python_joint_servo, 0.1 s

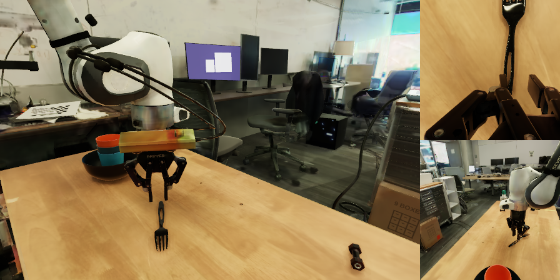R joints -5 23 2 -135 -2 158 -61, 508 -23 54, 0 0 -100, -86 51 0, 27. Camera 265 -474 351, 64 71 -31, 75 -67 1
arm.servo_j([-0.084, 0.395, 0.031, -2.351, -0.043, 2.751, -1.056])
arm.gripper.move(0.027)

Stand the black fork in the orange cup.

arm.servo_j([-0.097, 0.414, 0.041, -2.337, -0.041, 2.758, -1.069])
arm.gripper.move(0.026)
